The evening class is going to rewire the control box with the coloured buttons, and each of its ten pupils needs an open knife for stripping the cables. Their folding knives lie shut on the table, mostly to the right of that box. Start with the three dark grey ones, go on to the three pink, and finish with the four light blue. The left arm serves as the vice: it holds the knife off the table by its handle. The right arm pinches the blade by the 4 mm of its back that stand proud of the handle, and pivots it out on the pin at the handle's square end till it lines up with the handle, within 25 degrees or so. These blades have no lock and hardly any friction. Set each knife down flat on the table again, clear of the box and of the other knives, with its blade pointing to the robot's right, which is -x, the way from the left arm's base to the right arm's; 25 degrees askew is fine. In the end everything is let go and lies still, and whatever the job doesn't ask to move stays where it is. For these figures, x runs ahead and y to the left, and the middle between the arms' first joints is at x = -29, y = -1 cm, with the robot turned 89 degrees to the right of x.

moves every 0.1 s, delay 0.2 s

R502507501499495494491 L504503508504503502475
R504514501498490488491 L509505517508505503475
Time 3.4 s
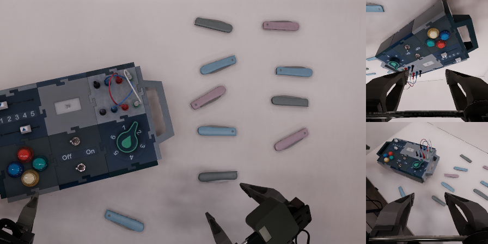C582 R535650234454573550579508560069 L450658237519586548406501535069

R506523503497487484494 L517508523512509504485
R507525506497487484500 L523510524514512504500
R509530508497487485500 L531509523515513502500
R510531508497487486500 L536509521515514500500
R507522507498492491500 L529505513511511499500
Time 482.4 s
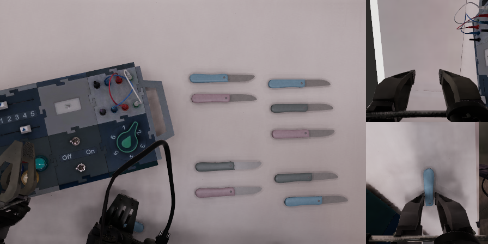C582 R488711213503600506459507409022 L456646255532500595501600500044

R507456507501514502490 L499503501
R508462507501514502490 L499503501
R512463510500514502490 L507504501499502500500
R517462511500515502490 L515505502499505500500
R519459513501516502490 L520506502499506500500
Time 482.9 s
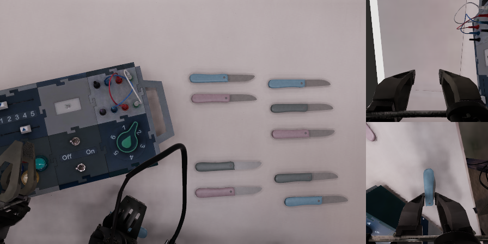C582 R491699214504600505448507415022 L456646255532500595501600500044

R522461514501516502490 L527504502500508500500
R526463514500517502490 L531504501500509500500
R527466515500516502490 L532504500501509500500
R528468516500517502490 L535505498500510500500
R530470516500517502490 L538505497501511499500
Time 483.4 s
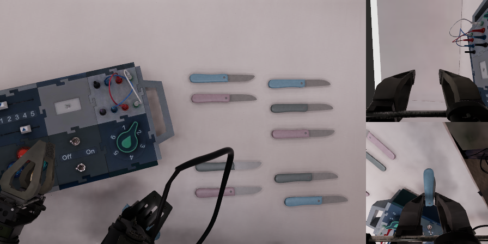C582 R499684219503600504430505429022 L465648255542501591500600498044

R531472516500517501490 L538506496500511499500
R533475517500516501490 L540506493500512499500
R533477518500516501490 L541507491500512500500
R534478518500517501490 L542508490500512500500
R534480518500517501490 L542508487501512499500
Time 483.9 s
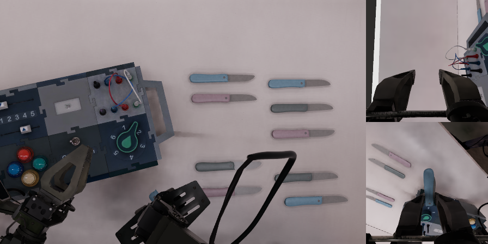C582 R510673226502600502415503448022 L481651253556501583500600498044

R534483517500516501490 L542509485501512499500
R535485517500517501490 L541509483501512499500
R524490511500512501490 L528506489500508500500
R521491511501512501490 L527506488500507500500
R523493510500513500490 L530508485500508500500
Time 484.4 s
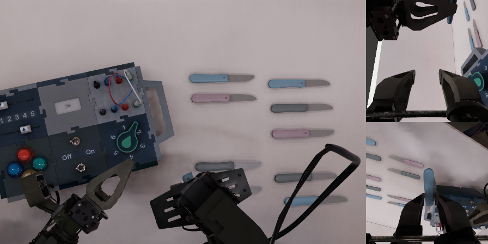C582 R523667234501600501405501470022 L498655247569501572500600498044

R526493513500516500490 L536510480501511499500
R525495512499517500490 L534509478501511499500
R520495510500516501490 L529508480501509499500
R516496508500513501490 L525507482500508499500
R513497506500511501490 L521505487501506499500
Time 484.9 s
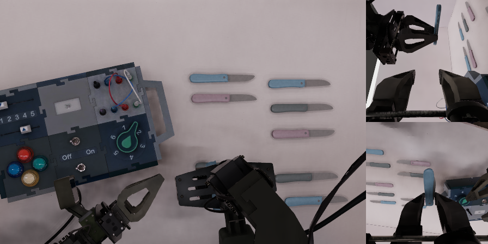C582 R532665239501600499401501490022 L510659240578501562500600498044

R508497503500514500490 L517504489501505500500
R505497502500517500490 L514502490501504500500
R502497502501517500490 L512502492500504499500
R503497502501515500490 L510502493500503499500
R502498502501513500490 L509502494
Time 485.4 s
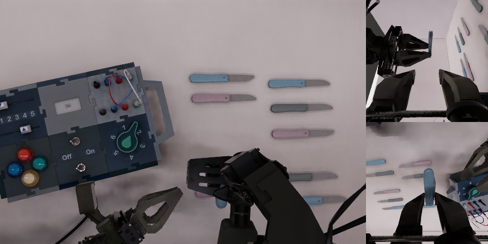C582 R535664241500600498401500511022 L517662234583501556500600499044

R502497502501512500490 L509501494500503499500
R502497502501512500490 L509501494500503499500
R502497502501511500490 L508501496
R502498502501526500490 L506500496
R502498502501541500490 L505499498
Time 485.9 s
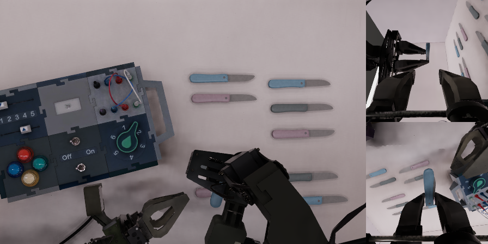C582 R535664242500600498405500530022 L520663232585501553499600499044

R502497502501549500490 L503499500
R502497502501551500490 L503499500
R502497502500532500490 L502499501
R502498501500513500490 L503499500
R502498501501503500490 L502499501
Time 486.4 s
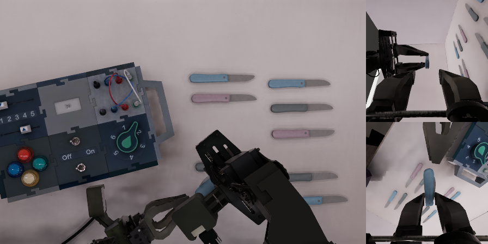C582 R534664243499600498441501581022 L521663231585501552500600499044

R502498502 L502498501
R502497502 L502498501
R502498501 L503499500
R501497502 L502498501
R501497502 L502498500
R502498501 L503498500
R501497502 L503499500
R502497502 L503499500
R501497502 L503498500
R501497502 L503498500
R501497502 L503498500
R502498501 L502498501
R501499501 L502499500
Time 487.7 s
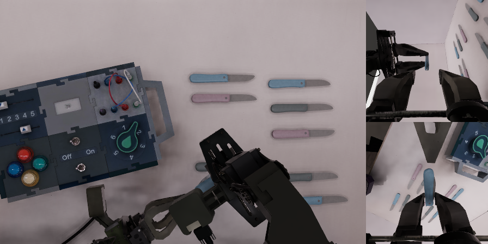C582 R535664243499600498446501584022 L521664231585501552500600498044

L502500500
L503498501
L503498500
L502499500
L503498500
L502498501
L502499500
L502499500
L502498501
R500500501 L506498503
R499500502 L510498504
R499500502 L517498509
R499500502 L523498512
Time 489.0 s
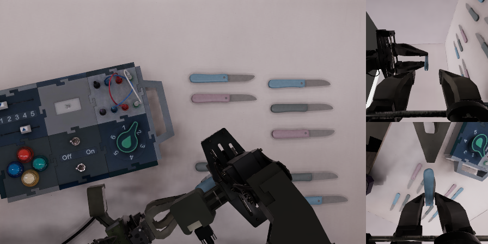C582 R535664243499600499446500584022 L522663232585501552500600499044

R499500502 L522499512
L519499510
R499500502 L514499507500501499486
L510498505500501499486
L506499503500500500462
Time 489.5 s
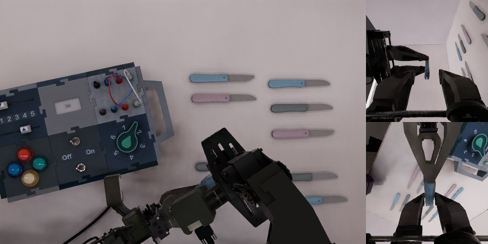C582 R535664243499600499447500585022 L529663236585501552500600499042

L503498503500500499469
L502498502500500499483
L503498502500500499493
L502498502500500499493
L502498502500500499493
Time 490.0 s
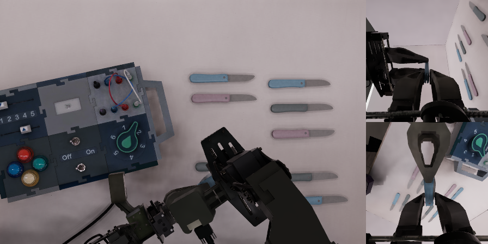C582 R535664244499600499447500585022 L530663237585501552499600498008

R500499500500500501520 L503497501
R500499500501500500520 L503497501
R499499500501500500516 L503497502
L502497501
L502497502
L503497501
L503497501
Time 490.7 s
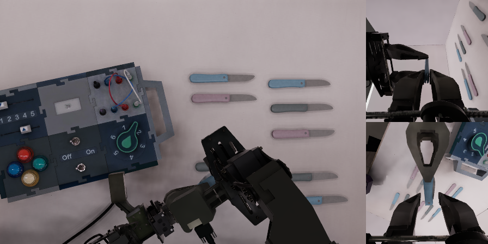C582 R535664244499600500447500585040 L530663237585501552499600498008

R499493498501500501500 L502497502520500510493
R498486498503500502500 L502497502539500521493
R496479497504500503500 L503497501547500526493
R495478495504500503500 L502498501542500523493
R495481495504500502500 L503498501534500518493
R496488496 L503497501519501510493
R496491497502500501500 L503497501522501512493
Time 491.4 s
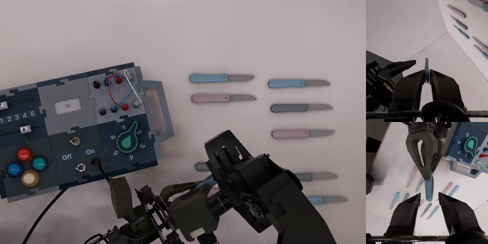C582 R535658243496600504447495585040 L530664237585502553466580550008

R496491497502500502500 L503496500529501515493
R496490496503500502500 L502496502532500516493
R496492497503500502500 L502496502521500510493
R499500498500499500468 L502497502528500515493
R500506498498500499468 L502496502541500522493
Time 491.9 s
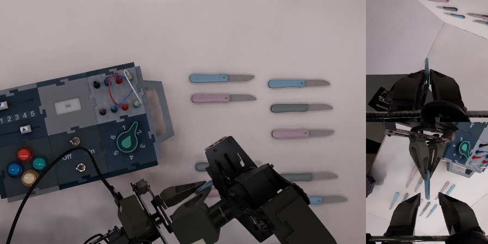C582 R533654242494600508448490585040 L530664237585503553451544576008

R500507498498500499480 L502496502531500516493
R500507498498499498500 L502497502513500506493
R501508498497500498500 L502497502
R500507498497500499500 L502498501
R500505498 L502497502
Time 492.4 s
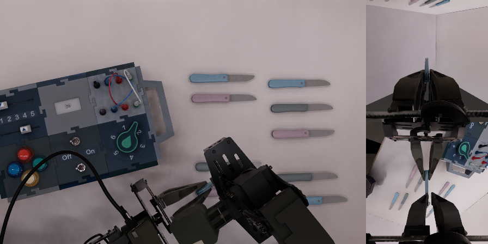C582 R533654242495600507447491584006 L530664237584503554446500584008

R500503499 L502497502
R500503499 L502497502
R500503499 L502496502
R500502499 L502497502
R500503499 L502498501
R500503499 L502497502
R500503499 L501497502
R500503499 L502497501
R500503499 L501498502
R500502498 L501498501
R500502499 L502498501
R500502499 L501498502
R500503498 L502497501
R500502499 L501498501
R500502499 L502498501
R500502499 L501498502
R500502499 L501497502
R500502499 L501498501
R500502499 L501498502
R500502499 L501498502
L501498501
L502497501
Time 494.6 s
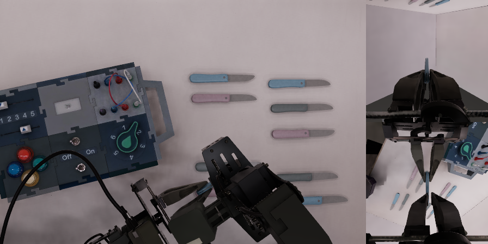C582 R533655241495600505447493585006 L530664237584502554446500584008

L501498502
R500503497498500498500 L501498501
R500506495497500498500 L501498502
R500508495497499497500 L501498502
R499509497497499498500 L501499501
R499508498497500498500 L501498502
R500508498498500498500 L501498502
R500508499498500498500 L501499501
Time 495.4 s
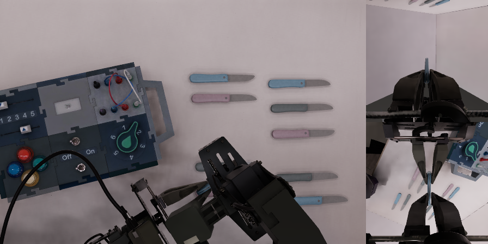C582 R533658240498600502447498585006 L530664237584502554446500584008

R500508498498500498500 L502497501
R501508499498500498500 L501499502
R500506498498500499495 L501497502
R500504499499500499495 L501496502
R500502499 L502494502
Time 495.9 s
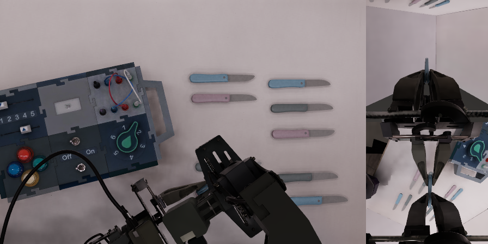C582 R533661240500600499447501585004 L530665237584503554446500584008

R500502498 L502494501
R500502498 L501493502
R500502498 L501493502
R500502498 L501493501
R500502498 L501494502
R501502498 L502493501
R500502498 L501494502
R501501499 L501493502
R500501499 L501493502
R501501499 L502494501
R500502498 L501493502
R500496499501500501508 L501494502
R500491499502500502500 L502493501
R502487500504500503500 L502494501
R505483502505500503500 L501495502
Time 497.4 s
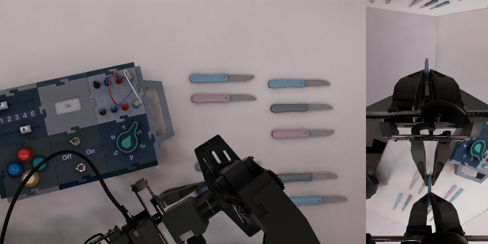C582 R533661240500600499447501585002 L530665237584503554446500584008

R506483503505500503500 L500498502
R509483504505500503500
R509485505505500503500 L499503500
R510487506504500503500 L499504500
R509491505503500501508 L499503500
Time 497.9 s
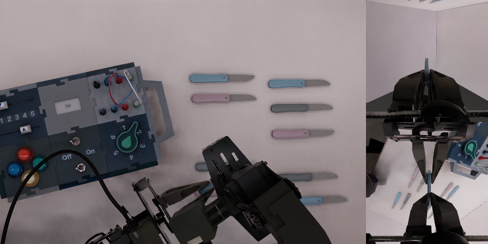C582 R534656241497600504447495585002 L531662237584500554446500584008

R507494504 L499503500
R505496503 L498502500
R504496503 L499502500
R504496502 L498502500
R505496502 L498502500
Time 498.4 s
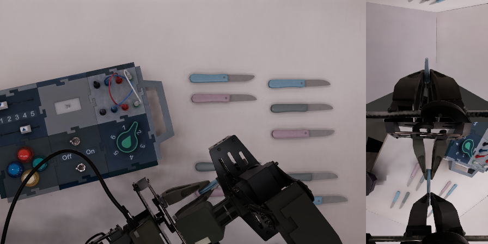C582 R535654242495600505447493584002 L531663237584501554446500584008

R504496502
R504496502 L498502500
R504496503 L498503500
R504496503 L498502500
R504496502
R504496503
R504496502
R504496502
R504496502
R504496502
R504496502
R504496502
R503496502
R502497502
R502497502
R502498501
R502497502
R502498502
R502498501
R502497502501501501516
R502497502501500501516
R502498501501500501510
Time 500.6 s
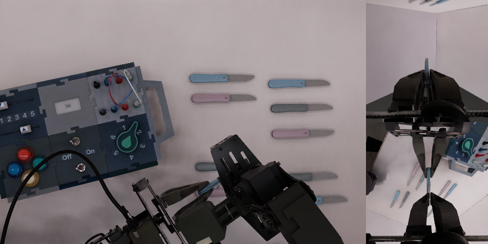C582 R536654242496600506447493584004 L531663237584502554446501584008

R500497501
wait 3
R498502499500500500500
R496505497499500499500
R494507496498500499500
R494508495497500498500
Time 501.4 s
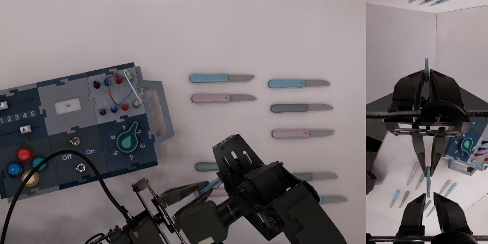C582 R536654242495600507447492585017 L531664237584502554446501584008

R493509495497499498500
R493509495497499498500
R494508496497499498500
R496505497498500499495
R497503498499500499495
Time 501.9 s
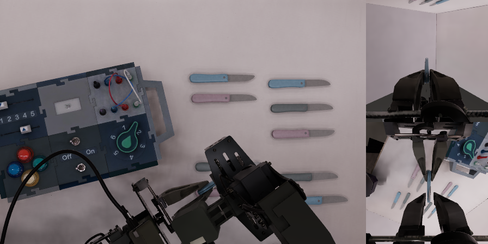C582 R534656241497600504447495585017 L531664237584502554446501584008

R498502499500500500495
R497502499500500500495
R498502499500500500495
R498502499
R499502498
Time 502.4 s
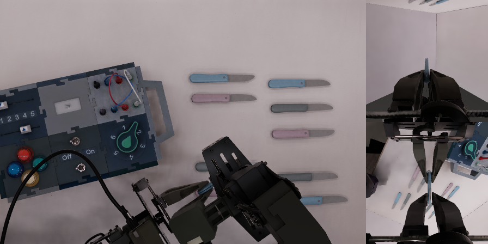C582 R534657241497600503447496585007 L531663237584502554446501584008

R499502498
R499502498
R499502498
R499502498499500499496
R498502499
R499502497
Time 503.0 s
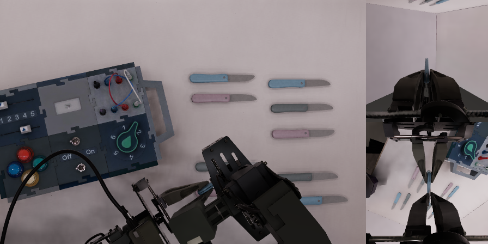C582 R534657241497600503447496585003 L531663237584502554446500584008

R499502499
R499502499
R499502499499499500508
R499502499
R499502499
R499502499
R499502498
R499502498
hold
R499502498
R499502499
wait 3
R499501498
hold
hold
R502497500501500500500
R505494502502500501500
R512490506504500501500
R518486510505501502500
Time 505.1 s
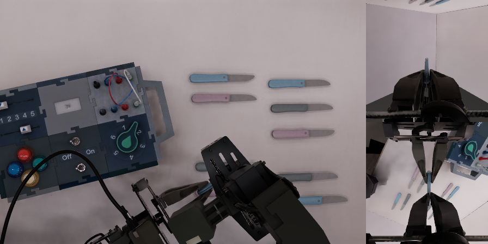C582 R533657241497600503447496585002 L530664237584502554446500584008

R525487515505501501500
R531491518505502499508 L499503500
R535496520504503498500 L499503500
R538502521503503497500 L499502501
R536508520501503496508
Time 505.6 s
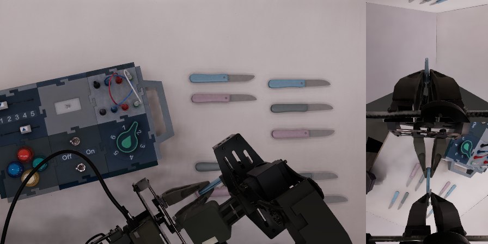C582 R537654243492600505445491583004 L531663237584502554446500584008

R531514516499502495500
R525519513496501495500
R519522510495501496500
R512515506496501498500
R508513504497500498500
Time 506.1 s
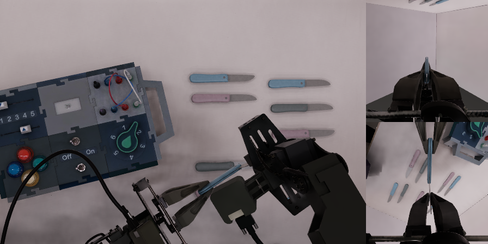C582 R548659250497600504446495584003 L531663237584501554446501584008

R505514503497500498500 L499502500
R505514503496500498500 L499502500
R505510502497500498500
R503508501
R502507501499500499500
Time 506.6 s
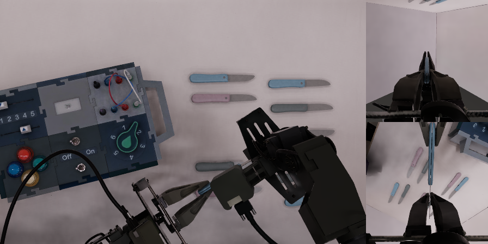C582 R550666251499600497446502584003 L531663237584501554446501584008

R503508501498500498500
R502508500498500498500
R502505500
R502504500499500498500
R502504499
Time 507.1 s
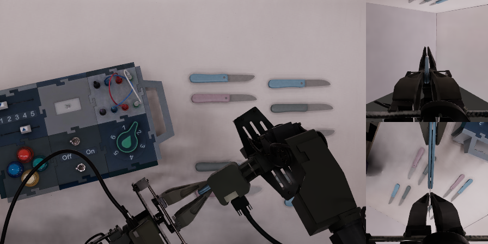C582 R550669251500600494446505584003 L531663237584501554446501584008

R502503499499500498528
R502502500499501499528
R502500500500501499517
R502499501
R502499501
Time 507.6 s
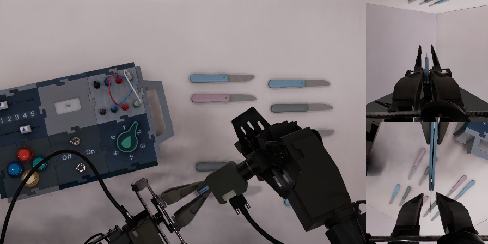C582 R550671251501600492446507584028 L530664237584502554446501584008

R502498502
R502498501
R502498502
R501498502
R501499501
hold
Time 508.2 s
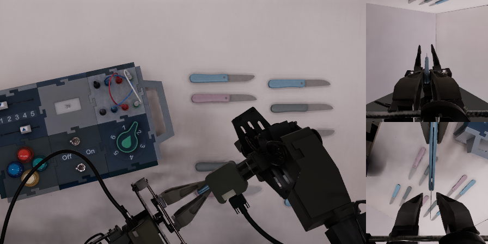C582 R550671251502600492447508584030 L530663237584502554446501584008

R501498501
hold
hold
R501498502
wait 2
R498488500503500501517
R495478499506500501517
R486470494508500502510 L500500500482500489493
R479467491508500503500 L500500500464500480493
R483475492506499502500 L501501500469500482493
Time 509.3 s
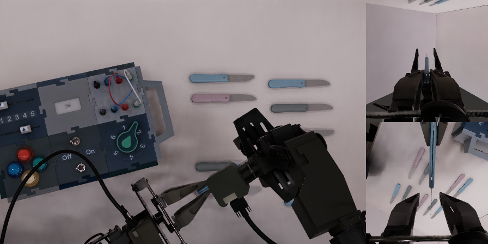C582 R549667250501600496447504585045 L530663237584502554446505584008

R480486490503499502500 L501500500469500482493
R478492491 L501500500467500481493
R478495490 L500500501468500482493
R483500492500500500500 L501500500470500483493
R488504495499500499500 L501500500472500484493
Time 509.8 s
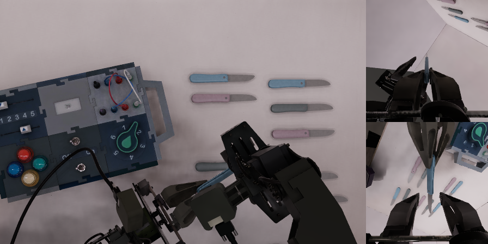C582 R541660245499600501447498585046 L530663237585502553458562566008

R491507496 L501500500475500486493
R493508497498500499500 L500500501480500489493
R494506497498499499500 L501499500486500492493
R496508498497499499500 L500499500481500489493
R497508498497500499500 L501499500474500485493
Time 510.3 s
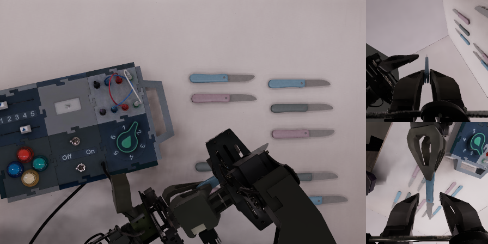C582 R536661243499600500447500585046 L530663237585502552477591535008

R497508499 L500499501470499483493
R497507499498500499500 L500498500478500487493
R498504499 L501498501490500493493
R498503499 L500499500497500498493
R498501500
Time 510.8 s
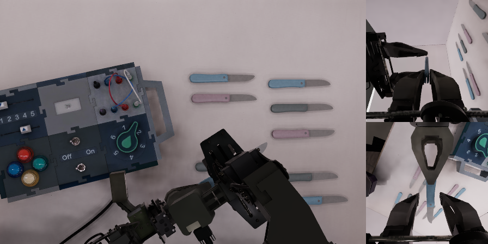C582 R535664242501600497447504584046 L530663237586501552499600500008

hold
hold
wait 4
R499498501502501501488
R499496502504503503488
R498496501504502502460
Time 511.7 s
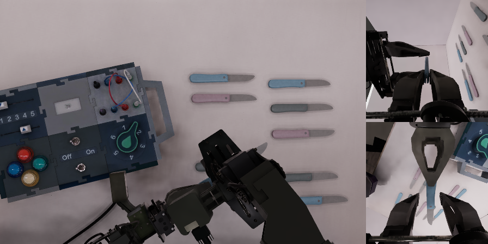C582 R535665242502600496447504585044 L530663237586501552500600498008

R500497499502501501465
R500498499501500500479
R501499498501500500482
R500499499501500501482
R500499499500500500482
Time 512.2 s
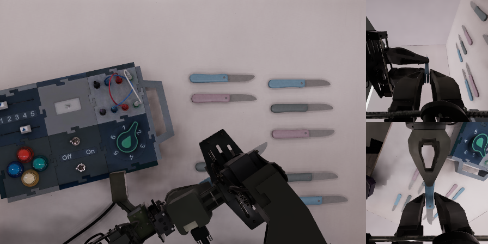C582 R534664243500600499449501586019 L530663237585501552500600498008

R500499498 L501499499500500500523
R500498499 L500499500500500500523
L501499500500500500517
hold
hold
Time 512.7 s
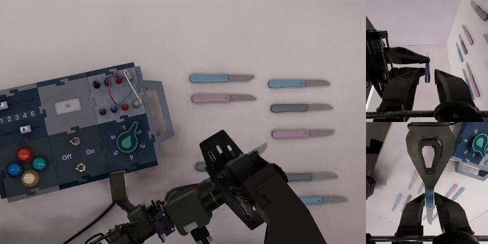C582 R535664242500600499449501586019 L530663237585501552500600499028

hold
hold
R506499506 L501500499500500500515
R513500512 L501500499500500500515
R517502522 L488500492500500499509
R517505529 L474501485
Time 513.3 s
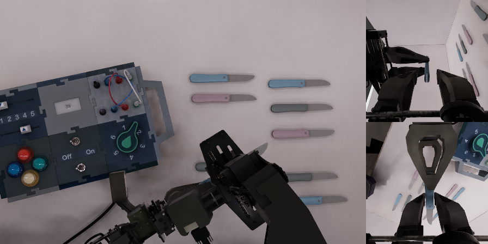C582 R535664243500600498448501586019 L530663237585501552500600498039

R515506530 L467502480
R512508534501503500490 L477502486
R510510539501506500490 L489502493
R510511541500507500490 L495502496
R509512542500508500490 L497502497
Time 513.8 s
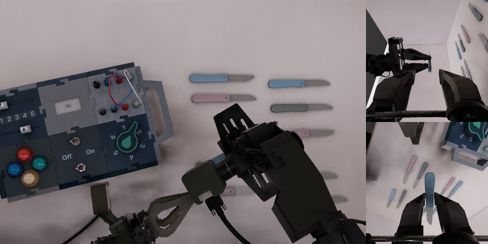C582 R540666254499600499450501587019 L523663232585499552501600499044

R508513542500508500490 L497503498
R506513541501508500490 L497503499
R505514541501509500490 L498503498
R504513542501509500490 L497503498
R505514540500509500490 L497503498
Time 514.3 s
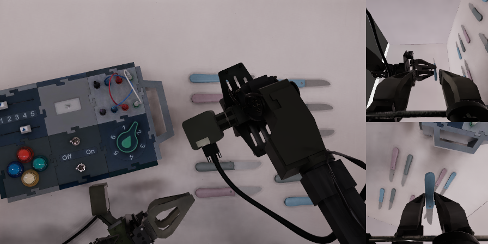C582 R542671272499600499460501592019 L522662232585499552501600499044

R504515540501509500490 L498503498
R503516541501509500490 L497504498
R503516539501509500490 L497504498
R503516539501508500490 L497504498
R503518539501509500490 L497504498
